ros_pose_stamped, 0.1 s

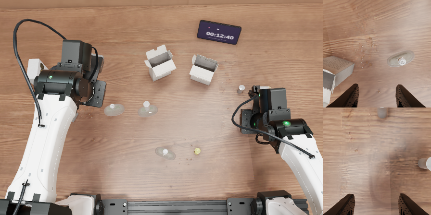R 270 -227 86, 41 4 -91, 0 -100 -5, 44. L 317 238 196, 32 5 -94, -17 -98 -12, 38. Camera 31 36 905, 32 1 -95, -1 -100 -1
right_pose: {position: {x: 0.2703, y: -0.2271, z: 0.0862}, orientation: {x: -0.978, y: 0.007, z: -0.209, w: 0.022}}
right_gripper: {position: 0.0436}
left_pose: {position: {x: 0.3171, y: 0.2384, z: 0.1960}, orientation: {x: -0.981, y: 0.095, z: -0.161, w: 0.043}}
left_gripper: {position: 0.0384}

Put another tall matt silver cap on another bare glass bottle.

right_pose: {position: {x: 0.2861, y: -0.2568, z: 0.0967}, orientation: {x: -0.978, y: 0.030, z: -0.207, w: 0.008}}
right_gripper: {position: 0.0442}
left_pose: {position: {x: 0.3124, y: 0.2212, z: 0.1842}, orientation: {x: -0.975, y: 0.163, z: -0.153, w: 0.013}}
left_gripper: {position: 0.0391}
